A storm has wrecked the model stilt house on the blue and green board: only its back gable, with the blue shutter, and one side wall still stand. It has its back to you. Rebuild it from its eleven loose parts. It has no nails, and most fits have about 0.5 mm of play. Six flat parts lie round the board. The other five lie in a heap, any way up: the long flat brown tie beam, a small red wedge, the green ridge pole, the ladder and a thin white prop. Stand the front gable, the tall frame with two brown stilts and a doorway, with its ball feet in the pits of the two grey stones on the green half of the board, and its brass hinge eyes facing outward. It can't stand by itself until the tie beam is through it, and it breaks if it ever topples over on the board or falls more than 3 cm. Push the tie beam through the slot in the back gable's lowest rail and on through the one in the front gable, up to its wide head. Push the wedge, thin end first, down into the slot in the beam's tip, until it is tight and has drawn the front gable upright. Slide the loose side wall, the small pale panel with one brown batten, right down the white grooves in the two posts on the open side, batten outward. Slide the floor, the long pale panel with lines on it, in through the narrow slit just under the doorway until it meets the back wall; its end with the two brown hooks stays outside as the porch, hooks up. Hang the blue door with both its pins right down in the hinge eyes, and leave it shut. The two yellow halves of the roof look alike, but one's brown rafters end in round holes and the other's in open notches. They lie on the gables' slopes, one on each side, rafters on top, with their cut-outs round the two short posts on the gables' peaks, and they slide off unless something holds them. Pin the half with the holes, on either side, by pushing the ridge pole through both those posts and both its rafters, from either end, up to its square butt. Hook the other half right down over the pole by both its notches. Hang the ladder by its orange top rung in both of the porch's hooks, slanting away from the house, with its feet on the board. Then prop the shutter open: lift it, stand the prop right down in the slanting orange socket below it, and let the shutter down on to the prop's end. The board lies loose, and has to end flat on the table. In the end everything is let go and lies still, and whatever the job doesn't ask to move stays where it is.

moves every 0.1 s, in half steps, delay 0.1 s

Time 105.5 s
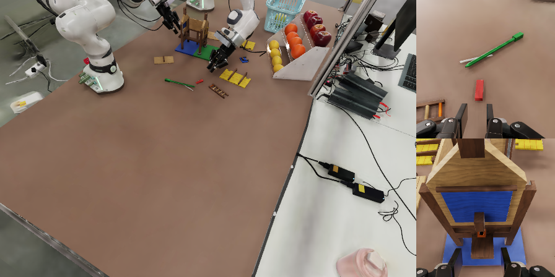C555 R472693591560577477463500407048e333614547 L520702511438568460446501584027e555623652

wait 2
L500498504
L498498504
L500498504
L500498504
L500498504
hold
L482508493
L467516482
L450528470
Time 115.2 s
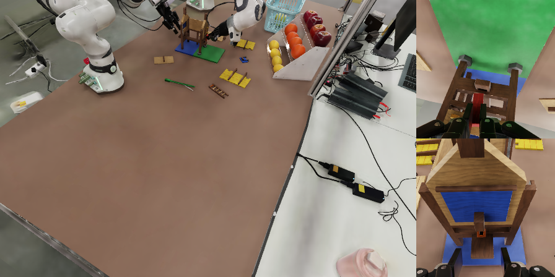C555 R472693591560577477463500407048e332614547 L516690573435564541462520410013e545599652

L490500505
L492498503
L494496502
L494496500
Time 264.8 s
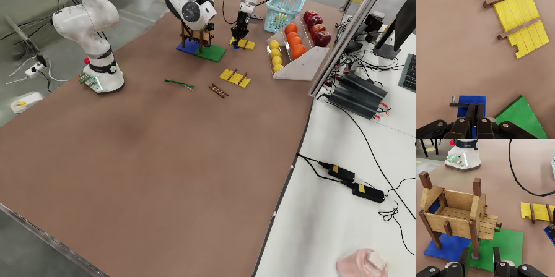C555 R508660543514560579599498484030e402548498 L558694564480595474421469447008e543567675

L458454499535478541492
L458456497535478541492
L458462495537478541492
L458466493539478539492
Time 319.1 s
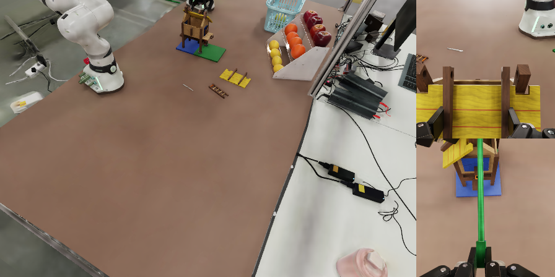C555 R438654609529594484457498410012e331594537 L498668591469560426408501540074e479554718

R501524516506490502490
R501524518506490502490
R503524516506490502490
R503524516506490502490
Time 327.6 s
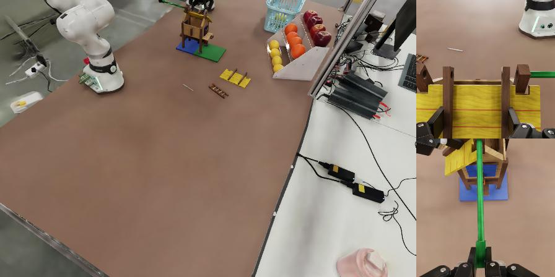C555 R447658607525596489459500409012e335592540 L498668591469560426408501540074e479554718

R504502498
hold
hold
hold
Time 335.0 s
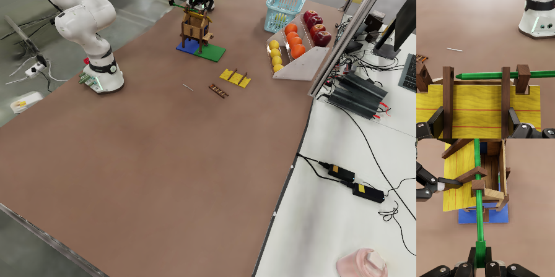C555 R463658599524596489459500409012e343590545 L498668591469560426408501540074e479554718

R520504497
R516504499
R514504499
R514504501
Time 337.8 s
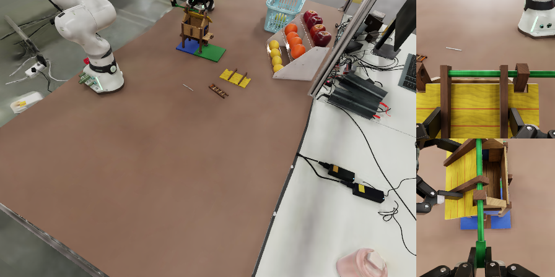C555 R466658599526596489459501409012e344589546 L498668592468560426408501540081e479554718

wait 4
R506500496498502500490
R515500493
R523500490
R529500486
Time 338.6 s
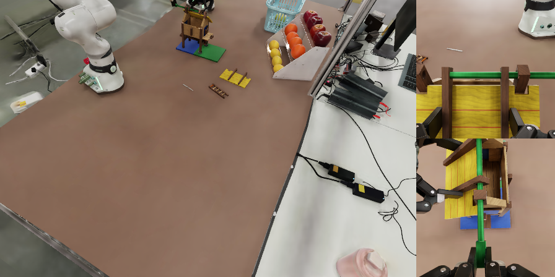C555 R467658599526596489459501409012e345589546 L498668591469560426408501540081e479554719

R533500484
R535500483
R529500484
R527500484
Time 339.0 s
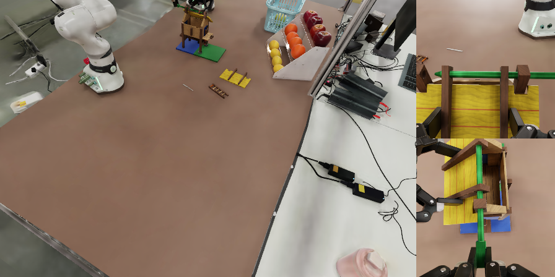C555 R469658598526596488457500410012e346589548 L498668591469560426408501540081e479554719

R527500484
R527500484
R527502484
R525502486
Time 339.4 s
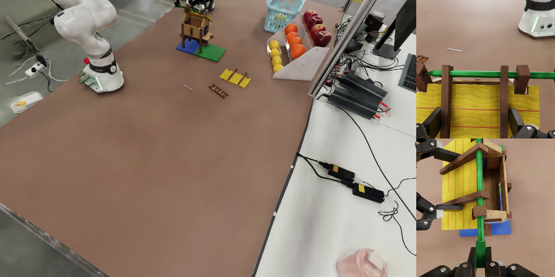C555 R471658597525596488457500410012e348589548 L498668591469560426408501540081e479554719

R523502486
R519500487
R519500487
R519502487
R519502487
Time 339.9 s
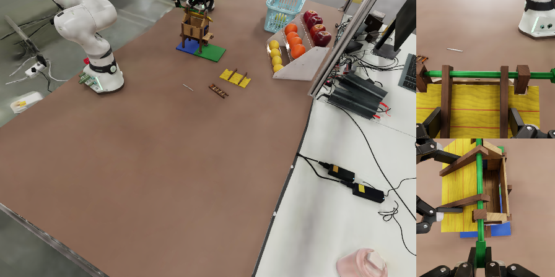C555 R472658596525596488457500410012e349589549 L498668591469559426408501540081e479554719

R517502489
R511500493
R504500494
R502500498
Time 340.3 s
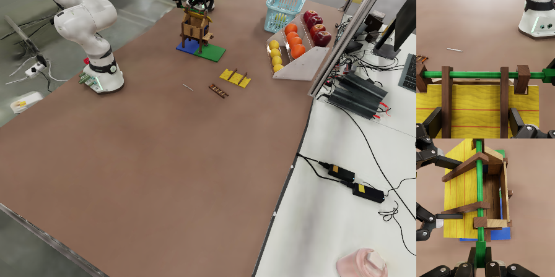C555 R474658595526596488458500409012e349588549 L498668591469559426408501540081e479554719

hold
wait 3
R496500500
R496500500
R496500500
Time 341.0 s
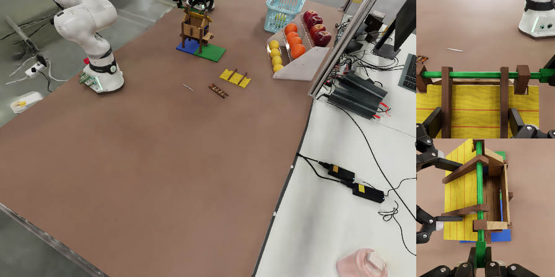C555 R475658595526596488458500409012e349588549 L498668591469559426408501540081e479554719

R496500500
R496500500
R496500500
R502500498
R508500497
R512500495
R517500491
R523500490
R523500490
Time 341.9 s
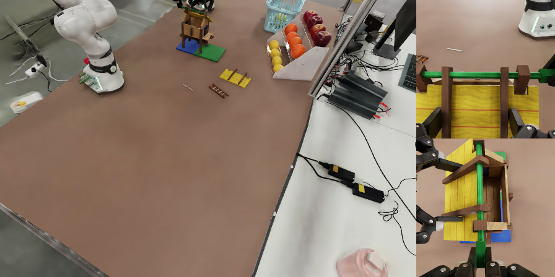C555 R475658595527596488459500409012e349588549 L498668591469559426408501540081e479554719

R523500490
R523500492
R519500493
R519500493
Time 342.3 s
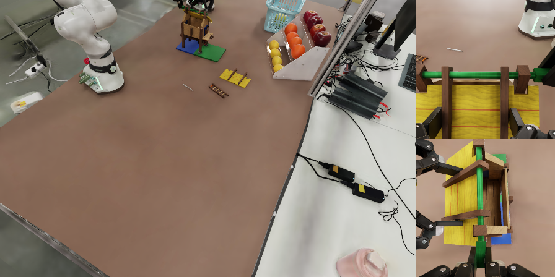C555 R476658594527596489459501409012e350588549 L498668591469559426408501540081e479554719

R517500493
R516500495
R516500495
R516500495
R514500495
R510500499
R504502502
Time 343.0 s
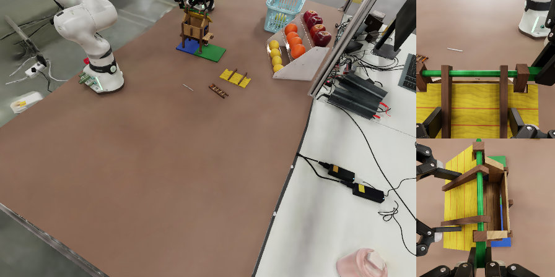C555 R478658593527596489459501409012e351588550 L498668591469560426408501540081e479554719

hold
hold
hold
R502500500500500500516 L498502500500500500508
R500500500500500500516 L500502500500500500508
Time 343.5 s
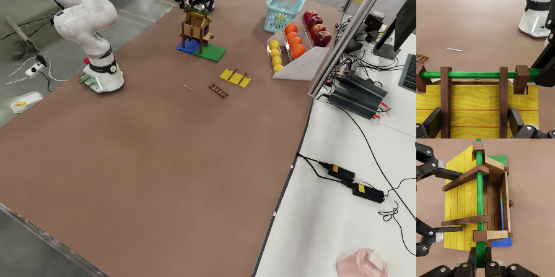C555 R478658594527596489459501409012e352587550 L498668591469560426408501540082e479554719

R498492500500500500516 L502496506500500500506
R492486503500500500508 L505490510
R481474509 L510482523
R475462510 L518474533
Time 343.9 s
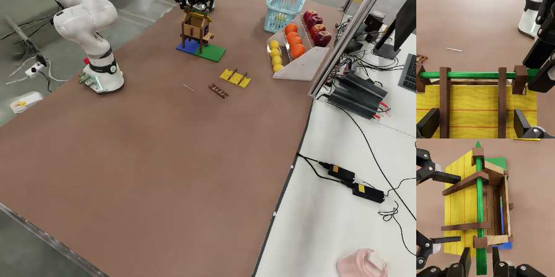C555 R480657593527596488458501409028e353587550 L498667592468560426408500540089e479554720

R469452510 L521468544
R463448509 L521464548
R463462507 L513470539
R463476507 L506478529
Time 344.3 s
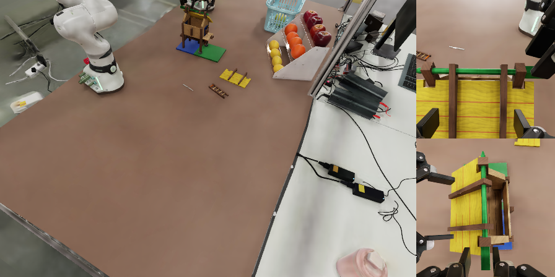C555 R481652594528595488459501409028e353587550 L501664596469561427408501539089e479554725

R465488505 L501486520
R466494503 L499490514
R466494501 L499492512
R466494503 L499494510
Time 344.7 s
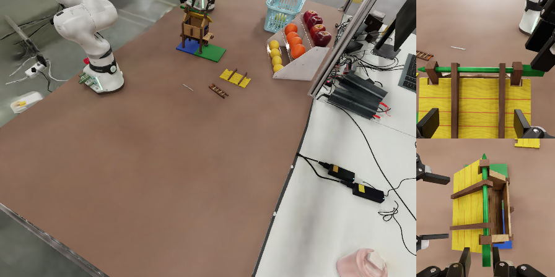C555 R480650594528595488459501409028e352587550 L501663598470560426408501539089e476555729

R470494504 L499496508
R478496500 L498498504
R488500497
R496504494
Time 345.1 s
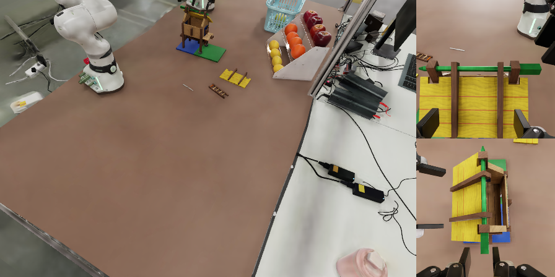C555 R476649595527596488459500409028e351586548 L502662599469560426408501540089e474557731

R503504492
R504504496
hold
hold
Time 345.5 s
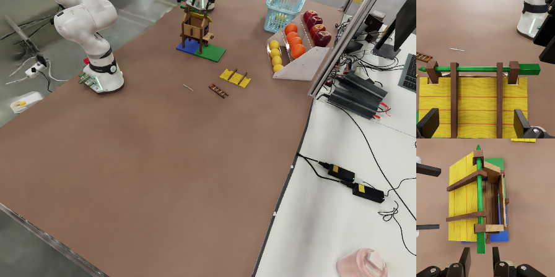C555 R476650594526596488458500409028e350586548 L501662599469560426408501540089e474557731

R504500502
R504500502
R504500502
R504500502
R504500502
R504500502
R504500502
R504500502
R504500502
L500498496
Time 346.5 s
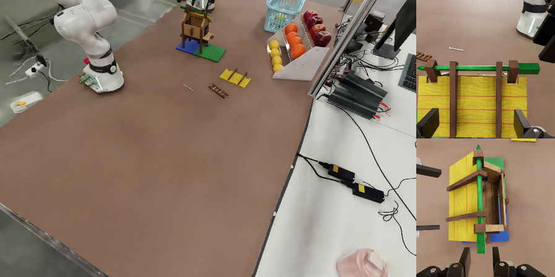C555 R476650594526596488458500409028e350586548 L501662599469560426408501540089e474557731

L502498496
L502498498
hold
hold
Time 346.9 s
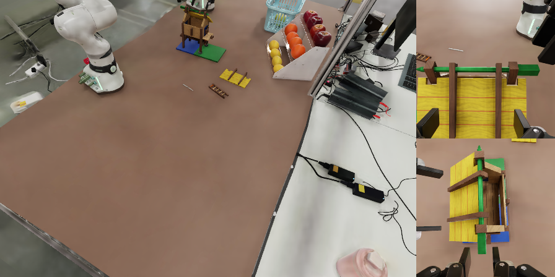C555 R476649594527596489458501409028e351585548 L501662599468559426408501540089e474556731

hold
R500472500
R498444500
R513410483498490504500
R523386466495482508500
R536402449495476514540
R547428439495472518540
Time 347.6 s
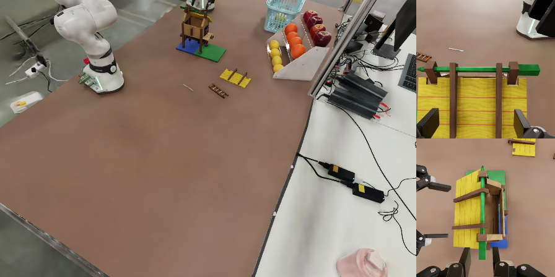C555 R480638592530595488462500407030e352583547 L501662599468559426408501540089e474556731

R555452436495470520540
R557474434493468519540
R557484436493468518539
R559490438493466518530
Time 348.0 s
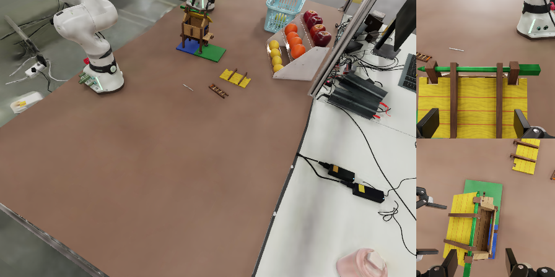C555 R489632581525596489475496403064e360575544 L501662599469560426408501540089e474556731

R561500440493466516521
R564506443493466514512
R568514445495466512500
R568518445495466512500e576460474
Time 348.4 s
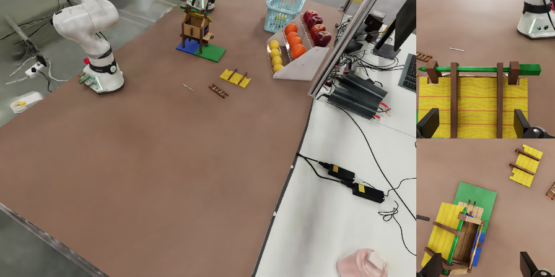C555 R499632571521597489490491401089e369570543 L501662599469560426408501539089e474556731

R568522447495464512500e578460472
R568524447497464512500
R568528449497464512500
R568530449497466512500
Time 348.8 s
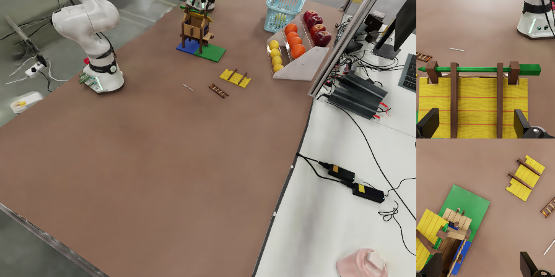C555 R509636561518598489506488401089e380565540 L501662599469560426408501540089e474556731

R568532449497466512500
R566534449497466512500
R566536449497464512500
R566538449499464512500
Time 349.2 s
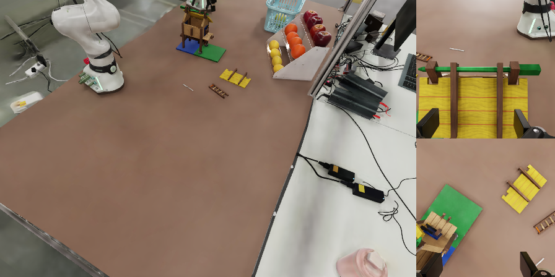C555 R519642552514599490522487403089e391562536 L501662599469560426408501540089e474556731

R562536454499468510500
R555534458499470510500
R551534460497472508500
R549534462495472508500
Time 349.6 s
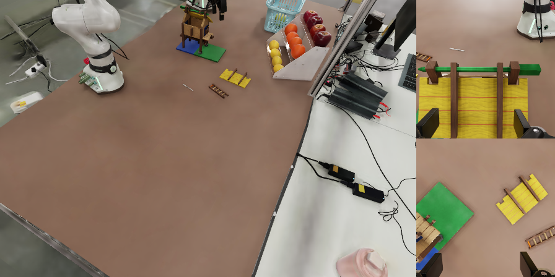C555 R529649543510599493538489408089e404562533 L501662599469560426408501540089e474556731

R547538461495472508500
R547542461495474508500
R547544459495474508500
R549546458495474508500
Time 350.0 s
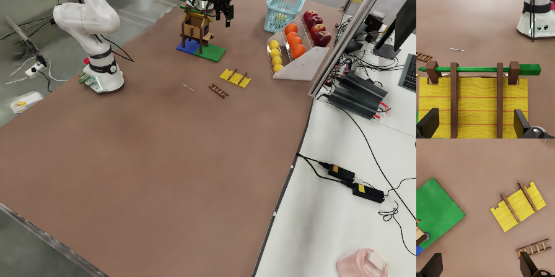C555 R534653538508599493548490413089e411563532 L501662599469560426408501540089e474556731

R556556454495472508500
R560566452495470508500
R564574451495470510500
R566582451495468510500
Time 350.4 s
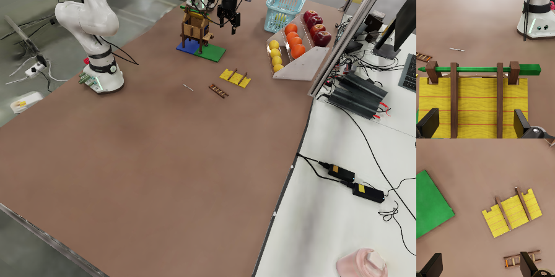C555 R541659532506600494560492420089e419566531 L501662599469560426408501540089e474556731

R566586451495468510500
R564590453497468512500
R562594454497468512500
R557596458497466512500
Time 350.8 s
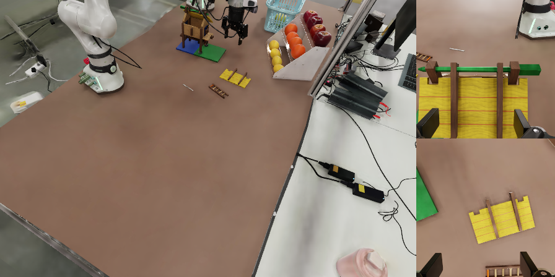C555 R550670523503600494573494432089e431573530 L501662599469560426408501540089e474556731

R555598460497466512500
R549602466499470512500
R542598473499476510500
R534590478499480510500
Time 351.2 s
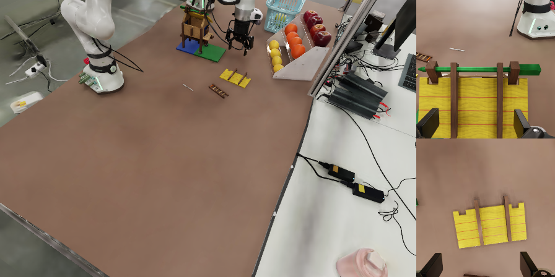C555 R556681518501600494581496442089e439580529 L501662599469560426408501540089e474556731

R529580482499484508500
R523560490500488506500
R517554493500492506500
R514548497500494504500
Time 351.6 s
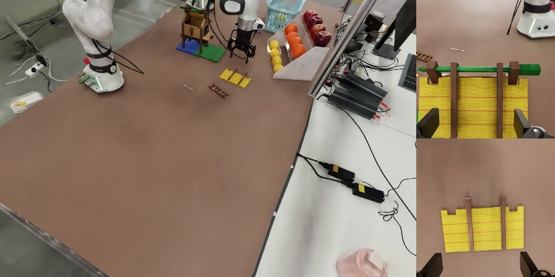C555 R559689515499600493585498447089e445586529 L501662599469560426408501540089e474556731

R510548499
R510546499
R510546497
R510544495
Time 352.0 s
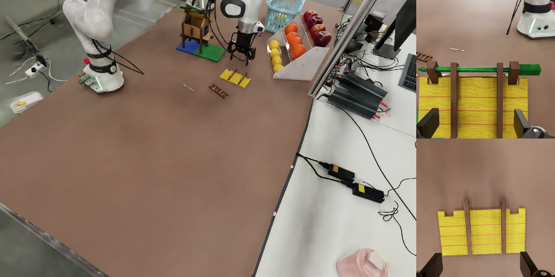C555 R559693515498600493586498448089e446588529 L501662599469560426408501540089e474556731

R511544493
R511542493
R510536495
R510532497
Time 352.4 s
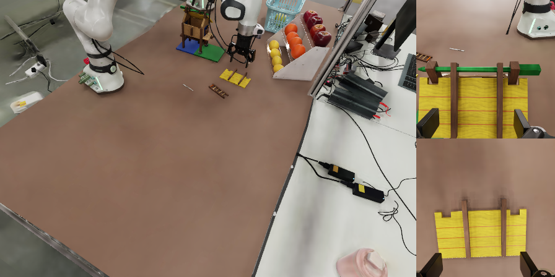C555 R559696515498600493586498448089e447590529 L501662599469560426408501540089e474556731

R510528497
R508526499
R508526497
R508526497
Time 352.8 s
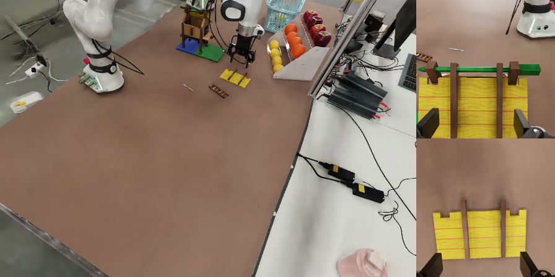C555 R560696515498600493586498449089e448591529 L501662599469560426408501540089e474556731

R506522496
R504516496
R502508500
hold
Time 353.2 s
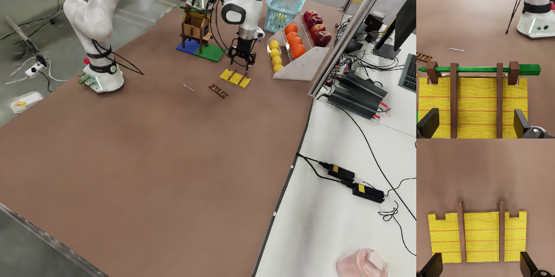C555 R561700514497600493586499449089e449593529 L501662599469560426408501540089e474556731

R498494502
R496494502
R496494500
R494494500
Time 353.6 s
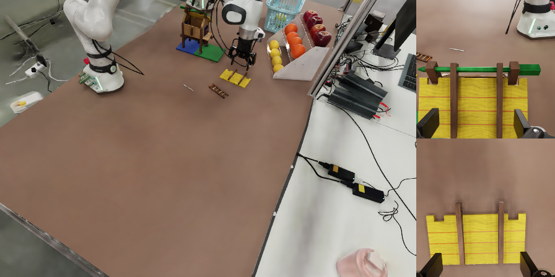C555 R561700514497600493586499449089e449594529 L501662599469560426408501540089e474556731

R494496500
R494496500
R494496500
R494496500
R494522502
R496546504
R496552504
R498562500
R502562498
R508558497
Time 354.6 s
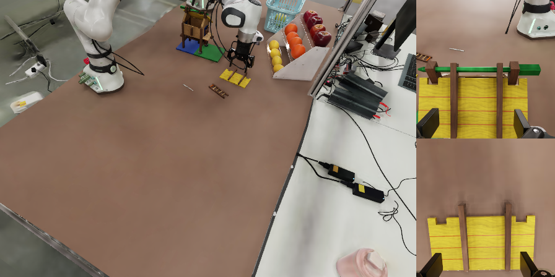C555 R559706515495600495586502449089e450596530 L501662599469560426408501540089e474556731

R512552497
R514546497
R516534497
R518530497
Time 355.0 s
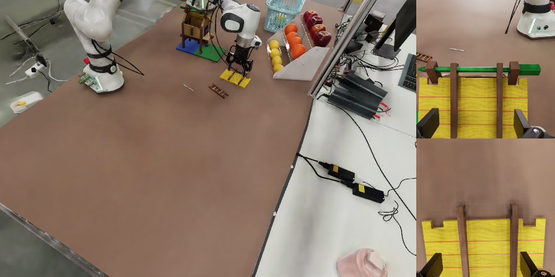C555 R558711515494600494586502449089e451598530 L501662599469560426408501540089e474556731

R518530497
R518526497498498494500
R518526497
R518528497498498494500
